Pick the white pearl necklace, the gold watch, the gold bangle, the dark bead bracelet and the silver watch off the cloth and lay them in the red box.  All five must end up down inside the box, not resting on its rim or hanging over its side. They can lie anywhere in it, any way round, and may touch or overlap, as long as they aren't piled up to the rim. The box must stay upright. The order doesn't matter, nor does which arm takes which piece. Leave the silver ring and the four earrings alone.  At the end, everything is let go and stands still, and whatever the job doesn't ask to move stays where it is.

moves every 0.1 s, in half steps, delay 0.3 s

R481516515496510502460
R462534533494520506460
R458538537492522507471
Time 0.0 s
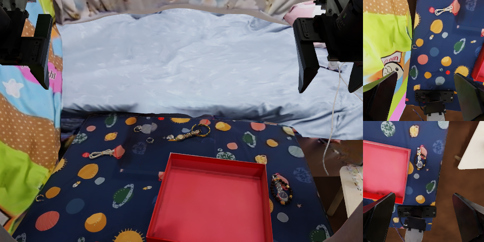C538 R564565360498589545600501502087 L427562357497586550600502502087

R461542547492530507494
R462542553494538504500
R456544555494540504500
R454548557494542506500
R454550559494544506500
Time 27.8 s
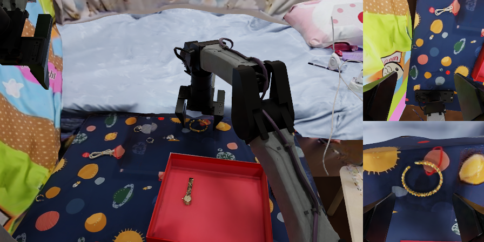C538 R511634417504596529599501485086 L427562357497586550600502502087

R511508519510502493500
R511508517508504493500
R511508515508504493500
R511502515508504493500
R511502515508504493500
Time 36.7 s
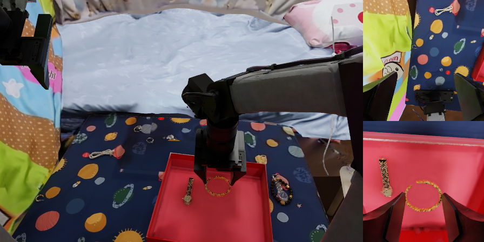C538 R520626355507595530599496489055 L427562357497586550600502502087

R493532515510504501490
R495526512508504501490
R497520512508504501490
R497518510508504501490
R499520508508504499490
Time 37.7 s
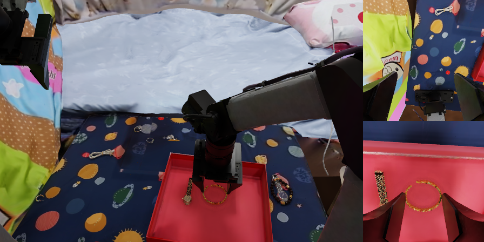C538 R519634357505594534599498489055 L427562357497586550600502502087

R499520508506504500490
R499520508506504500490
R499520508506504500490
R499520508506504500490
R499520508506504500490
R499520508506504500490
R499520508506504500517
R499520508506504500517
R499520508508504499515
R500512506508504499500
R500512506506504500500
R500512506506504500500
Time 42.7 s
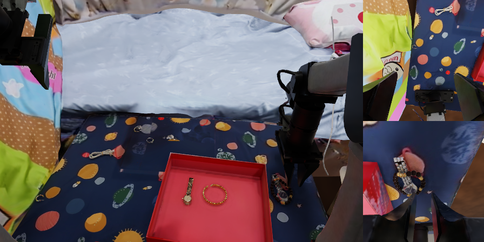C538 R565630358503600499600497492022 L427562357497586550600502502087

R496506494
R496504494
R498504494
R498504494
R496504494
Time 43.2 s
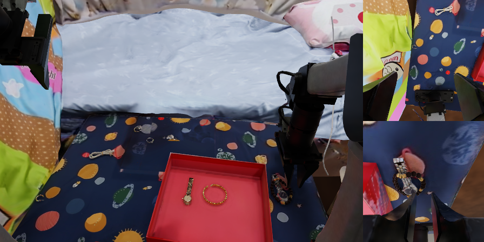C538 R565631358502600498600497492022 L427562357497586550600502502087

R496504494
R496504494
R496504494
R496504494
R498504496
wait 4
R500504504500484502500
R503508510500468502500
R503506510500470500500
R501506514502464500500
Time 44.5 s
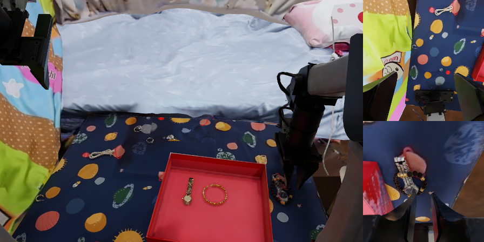C538 R564632357501600498600499492022 L427562357497586550600502502087

R499504520504458500500
R501504520504462500500
R497506518502466500500
R495508516504470500500
R495504516504478500500
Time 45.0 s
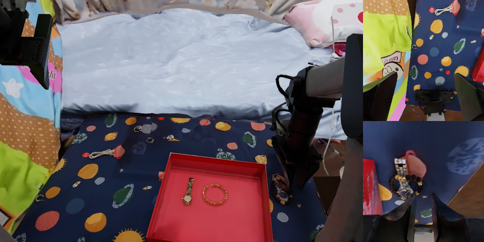C538 R566634358500600497599500511022 L427562357497586550600502502087

R495500512504486500500
R495498508502492500500
R492498507502494500500
R492498507
R492498507
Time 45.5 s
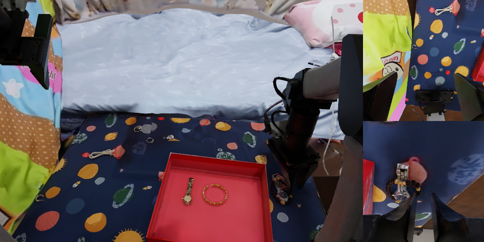C538 R566635359500600497597500523022 L427562357497586550600502502087

R492498507
R492498507
R492498505
R496498504
R498498504
R500498504
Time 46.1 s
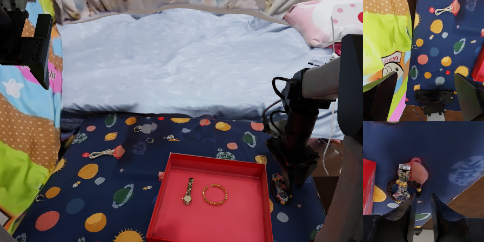C538 R566635359500600497597500525022 L427562357497586550600502502087

R500498504
R500498504
R500498504
R500498504
R500498504
R500498504
R500498504
R500498504
R500498504
R500498504
R500498504
R500498504
R500498502
R500498502
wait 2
R498500502
R496502504
R496508504
R496512502
R498516500
R500518498
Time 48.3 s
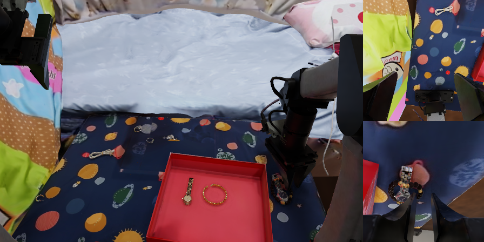C538 R565635360501600498597500526022 L427562357497586550600502502087

R500520494
R499522490
R499524488
R497528486
R497530482
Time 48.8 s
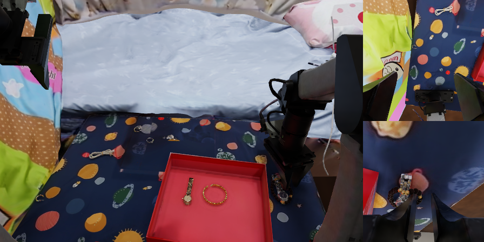C538 R565637362501600500596499526022 L427562357497586550600502502087

R500500500500500500500
hold
R500498500
hold
R500500502502500500478
R500500502500500500478
R500500500500500500491
R500500500500500500493
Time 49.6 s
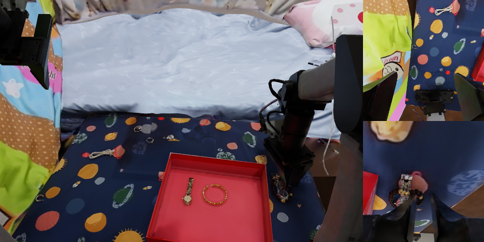C538 R565637362501600500596499526016 L427562357497586550600502502087

R500500500500500500493
R500500500500500500493
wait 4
R500462500
R500424500
R495400492500502500493
R488390475496504500493
R467400450492506501493
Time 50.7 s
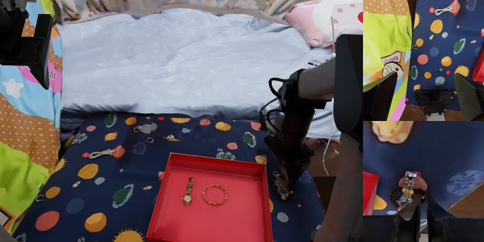C538 R565636364501600501596499526008 L427562357497586550600502502087

R449412435490508501493
R435438424490510501493
R428454421490514501493
R428466421492516501493
R428480415490518499493
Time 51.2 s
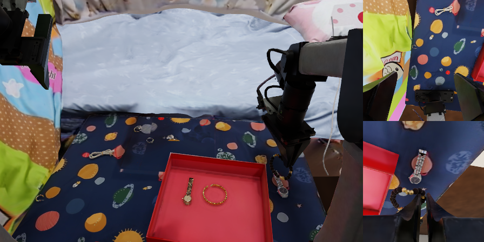C538 R560620364501600504596498528008 L427562357497586550600502502087

R430486411488520499493
R432488414490520499493
R434490416492520499493
R436492418492520497493
R438494420492522497493
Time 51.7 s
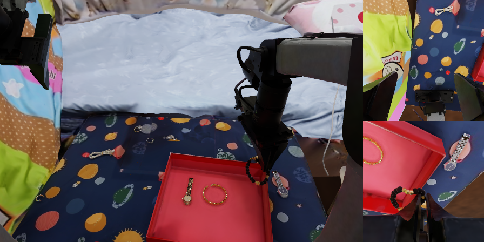C538 R543615356500600503596499526008 L427562357497586550600502502087

R447514425492522497493
R455532429492522497493
R474556446494522496493
R484564469500520498493
R493554486504518500493
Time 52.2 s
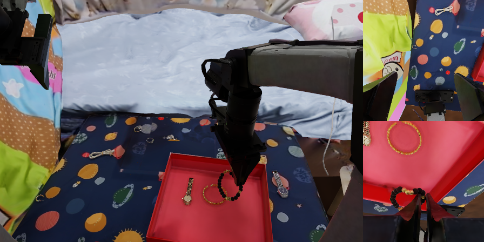C538 R527616345500600501597500523008 L427562357497586550600502502087

R496550496504516500493
R498548498504512500493
R504550496500510500493
R505546492498508498493
R505536492500508498493
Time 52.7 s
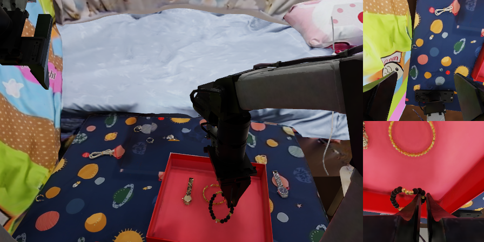C538 R524625340501600499599499516008 L427562357497586550600502502087

R505530492500508498493
R507528489498508498493
R509530489498506498493
R511532487496506496493
R511532485496506496493
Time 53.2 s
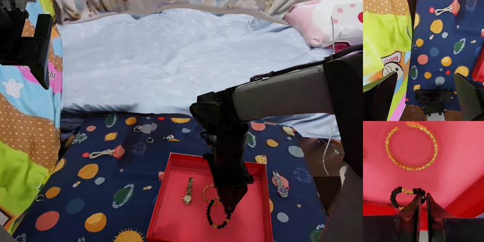C538 R523631340500600500599500515008 L427562357497586550600502502087

R511526487498506496493
R511520485498506496493
R511514485498506496493
R511512485496506496493
R511512483496506496493
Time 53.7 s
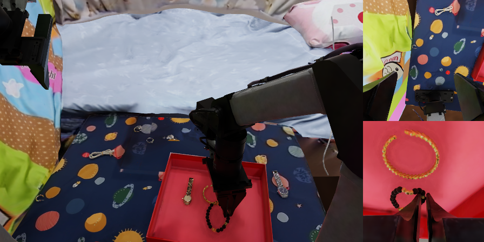C538 R523635341500600500599500515008 L427562357497586550600502502087

R513512483496506496493
R513512483496506496493
R513512483496506496493
R513512483496506496493
R513512483496506496493
R511508485496506496493
R506502494
hold
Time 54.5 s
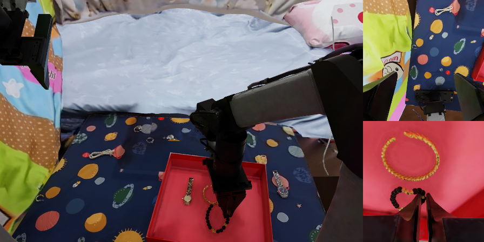C538 R523635340500600501599500514008 L427562357497586550600502502087

hold
hold
R504500498
hold
hold
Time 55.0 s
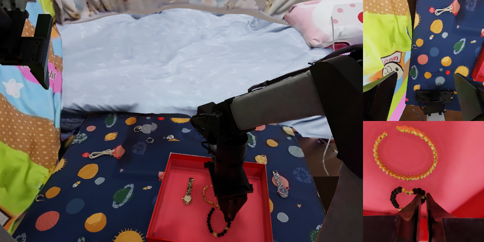C538 R524636339501600499599499512008 L427562357497586550600502502087

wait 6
R500498500500500500517
R500498500500500500517
R500498500500500500514
hold
hold
hold
hold
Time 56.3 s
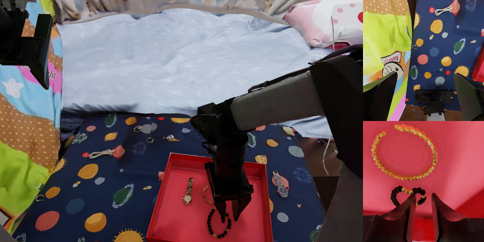C538 R524637339501600499599499512024 L427562357497586550600502502087

R500462500
R500428500
R502386504500502504500
R503358508505504508500
R523370510500506506500
R541394507494504504500
R559430514490502501500
R568452521490498503500
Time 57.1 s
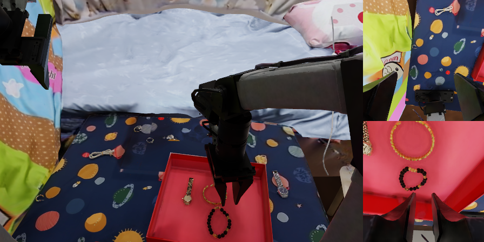C538 R523622342499600502599501510024 L427562357497586550600502502087

R572468531492496505500
R571482539494494504500
R567490544494492504500
R565496548496490506500
R566498552499490508500
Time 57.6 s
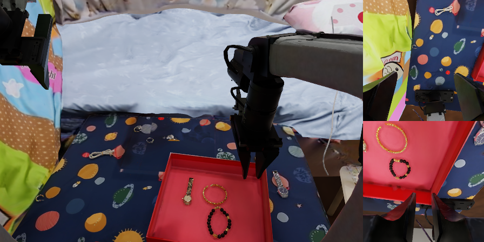C538 R536610348497600501600503501024 L427562357497586550600502502087

R566500552499490508500
R560512550499490508500
R555524548499492508500
R545544541501492508500
R537552540505492508500
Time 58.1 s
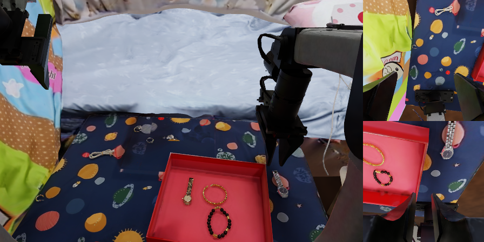C538 R550611357494600499600506499024 L427562357497586550600502502087

R523546539508492505500
R512548529506494506500
R505550522504494506500
R503550518504496506500
R503544516504496504500
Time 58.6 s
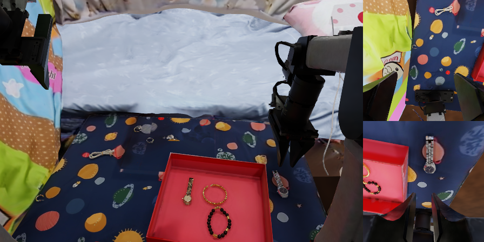C538 R558618362492600497600508498024 L427562357497586550600502502087

R503538516504496504500
R503534516504496504500
R503532514502496504500
R505532512
R505532512
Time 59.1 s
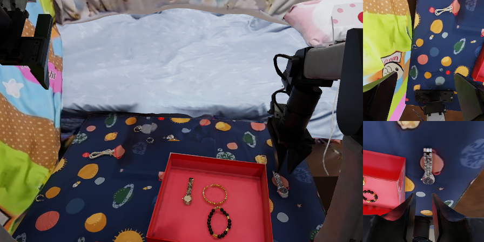C538 R559625363490600498600509499024 L427562357497586550600502502087

R503528510
R503522510
R503518508
R503514508
R502514506
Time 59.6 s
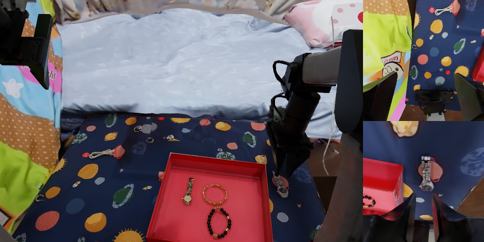C538 R559628364490599498600510499024 L427562357497586550600502502087

R500514506
R500514506
R500514506
R500514506
R500514506
R502512504
R502508502
hold
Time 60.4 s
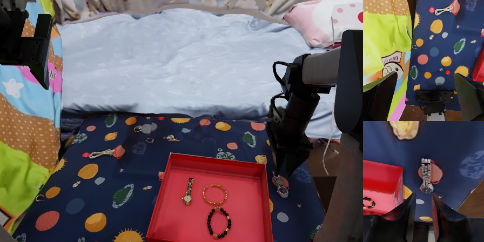C538 R559629364490599498599510499024 L427562357497586550600502502087

hold
hold
hold
hold
R500504504
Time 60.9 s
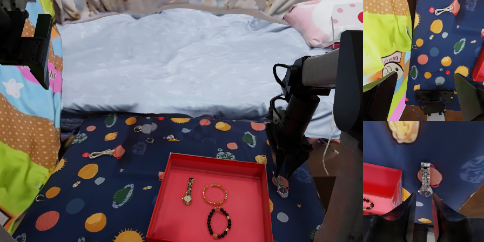C538 R559630365489599498599511500024 L427562357497586550600502502087

R501508508
R501512512500498500500
R501512516
R501506518
R501504516
R501506516
R501506514
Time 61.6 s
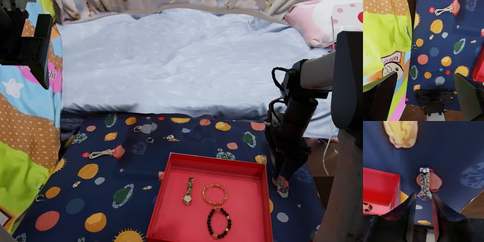C538 R559633365489599496599511501024 L427562357497586550600502502087

R501510512
R499514508
R498516504
R498518502
R498518502
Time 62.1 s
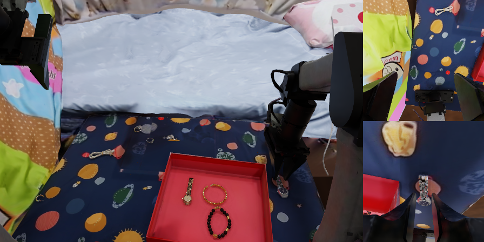C538 R559635366489599498599511501024 L427562357497586550600502502087

R498516504
R500500500
R500500500
R500498500
R500496502
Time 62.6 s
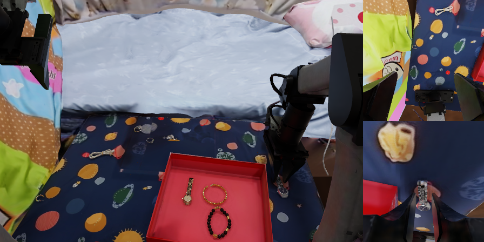C538 R559637366489599498599511501024 L427562357497586550600502502087

R500494502
R500494502
R500492502
R500490502
R500488502
R500486502
R500484502
R500482502
R500480502
R500478502
R500478502500500500476
R500478502500500500476
R500478502500500500488
R500478502500500500488
R500478502500500500488
R500480502
R500484502
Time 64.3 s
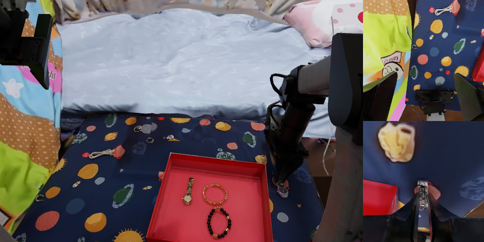C538 R559637366489599497599511501013 L427562357497586550600502502087

R500488500
R500492500
R500492502
R500492502
R500492504
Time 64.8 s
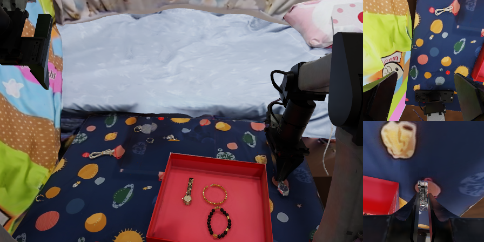C538 R559635366489599496599511501013 L427562357497586550600502502087

R500494504
R500494504
R500494504
R500494504
R500494504
R500494504
R500494504
R500494504
R500494504
R500494504
R500496504
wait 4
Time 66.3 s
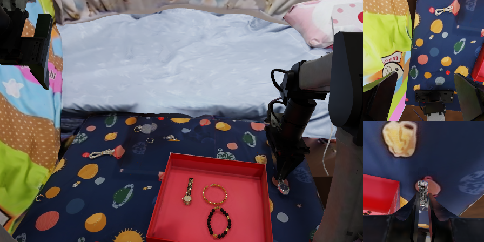C538 R559634367489599497599511501013 L427562357497586550600502502087

R500462500
R500424498
R496400496502502498490
R491398487500502496490
R473418464492504495490
R457438451488504495490
R436464440485506493490
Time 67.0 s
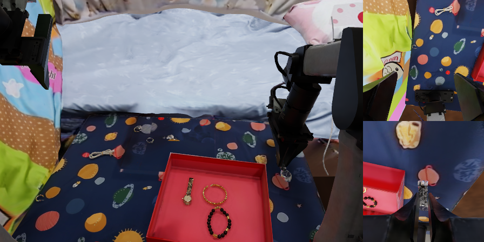C538 R560623370489599502599511502013 L427562357497586550600502502087

R426480439489506491490
R426492441491510489490
R431508435489512489490
R436516436487514487490
R440534440489514485490
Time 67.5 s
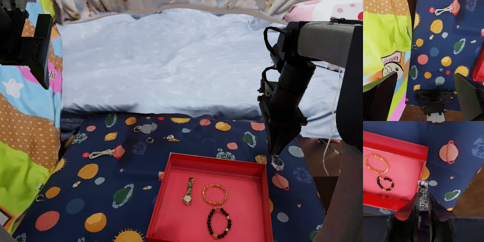C538 R549610364489599503599511503013 L427562357497586550600502502087

R442546446491514485490
R459570459495514484490
R471586480501514484490
R488570501505512486490
R497570512507510487490
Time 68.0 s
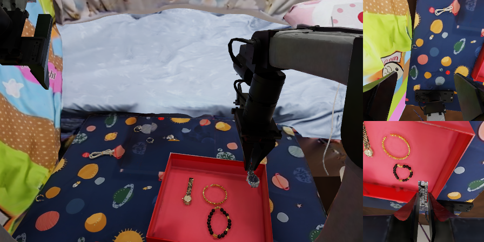C538 R535611353492600498600508502013 L427562357497586550600502502087

R501572518507510489490
R505580512505508488490
R505578510503506488490
R505572510501504488490
R505566508501502488490
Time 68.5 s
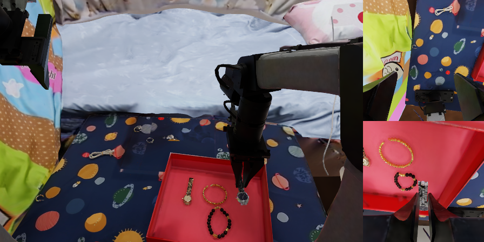C538 R530621349495600498600505497013 L427562357497586550600502502087

R504560506499502488490
R506556502499502488490
R506556502499502488490
R508556497497502488490
R508556497497502488490
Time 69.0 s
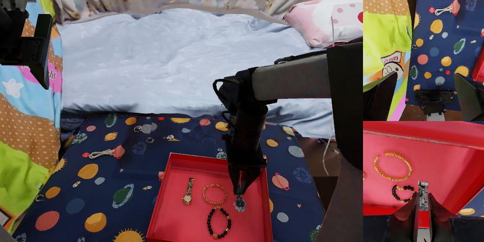C538 R530627350496600499600504496013 L427562357497586550600502502087

R508550497497502488490
R508544495497502490490
R508540495497502490490
R508538493497502488490
R510538493495502488490
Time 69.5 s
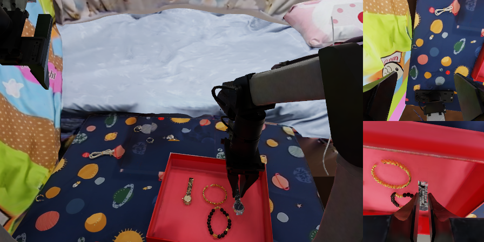C538 R530631351496600500600504496013 L427562357497586550600502502087

R509538491495502488490
R510538493495502488490
R509536491495502488490
R510536493495502488490
R510536493495502488490
R510536493495502488490
R510536493495502488490
R510536493497502490490
R507532491497502490490
R506518496500502494490
R502510502
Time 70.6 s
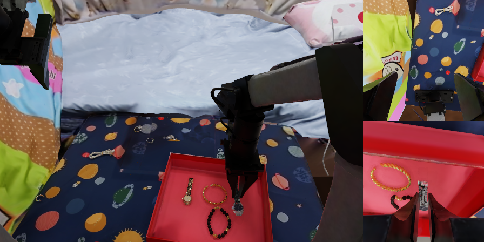C538 R530633351498600500600502495013 L427562357497586550600502502087

R502510502
R504510500
R504508498
R504508498
R504508498
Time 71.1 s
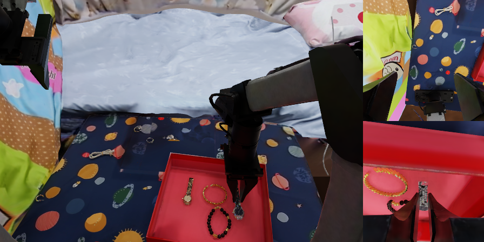C538 R531635350499600499600501495013 L427562357497586550600502502087

R504508498
R504508498
R502508498
R502508498
R500506498
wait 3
R500502498498500500517
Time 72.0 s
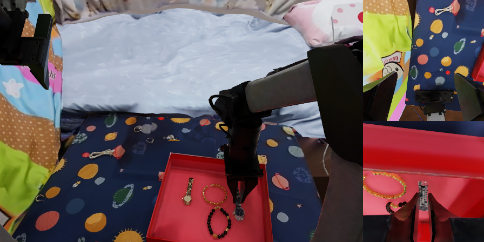C538 R531635350501600499600499494013 L427562357497586550600502502087

R500502500498500500517
R500502500500500500514
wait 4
R500478500 L507518512496510502460
R500458500 L511536521492520505460
R500430500 L519560537487534509475
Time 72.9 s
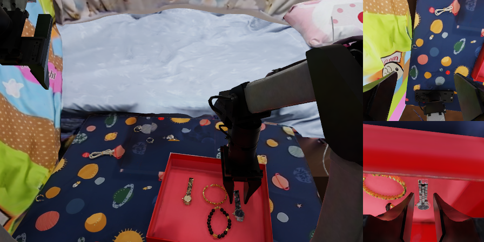C538 R531636350501600499600499494028 L427562357497586550600502502087

R500404502 L521574549485544511500
R504386502 L522580559485548513500
R510382493 L520578561487550513500
R527390482498502498500 L522576561489552513500
R543396477494502498500 L522576561489552513500
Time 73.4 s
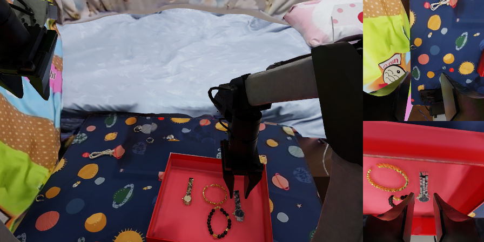C538 R531630351501600499600499494028 L430571360501590543599504488046

R562408472494502498500 L524578558487554513500
R578418473 L524580558487554513500
R586428470 L524584555485554513500
R586436472 L524584553485554513500
R586440474500492500500 L523584551485554513500
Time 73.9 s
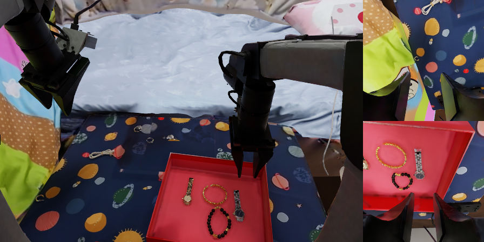C538 R535614351500600499600499491028 L435585370506595532590508458046

R586442474500492500500 L521584549485554513500
R583444476502492500500 L519584549483554515500
R579444477502492500500 L519584547483554515500
R561450478502490500500 L517580549485554515500
R545456481502490500500 L515574547489552515500
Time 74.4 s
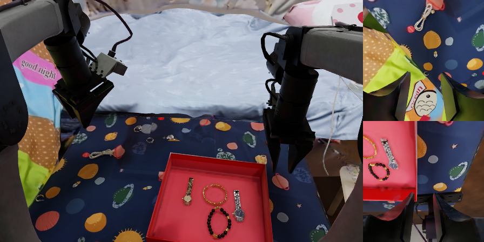C538 R552608349500600497599499488028 L440601380509598519573507432046

R525462482504490500500 L506548536493538513500
R515466485504492500500 L504544530493536513500
R509468487504492500500 L502542526493534513500
R507468489504494500500 L502546524493534511500
R507470489 L501540516493528511500
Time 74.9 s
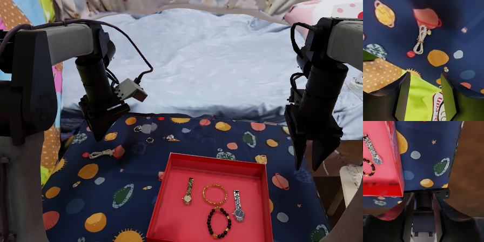C538 R561605347500600497599499489028 L444617387507600507551502414046

R507470489 L499534512493522509500
R507470491 L499530508495518508500
R507470491 L498530506495516508500
R507470491 L498530504494516506500
R507470491 L498532500492514507500
